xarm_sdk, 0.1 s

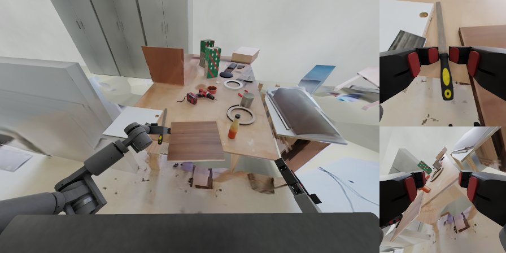R 466 -499 90, 98 -8 -18, -18 -69 -70, 106. L 811 222 16, 66 -6 -75, -9 -100 0, 4. Base. Head 0 46. Camera 138 2 737, 71 0 -71, 0 -100 -1
right.set_servo_cartesian([465.6, -499.4, 90.0, -104.0, -43.8, -84.8])
right.set_gripper_position(850)
left.set_servo_cartesian([810.8, 221.8, 15.5, -179.9, -41.5, -5.4])
left.set_gripper_position(34)
base.move(0.0, 0.0, 0.0)
head.move(0.0, 45.7)

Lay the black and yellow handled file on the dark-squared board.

right.set_servo_cartesian([465.7, -499.5, 90.2, -104.0, -43.8, -84.8])
left.set_servo_cartesian([811.0, 221.5, 18.0, -180.1, -41.5, -5.2])
left.set_gripper_position(0)
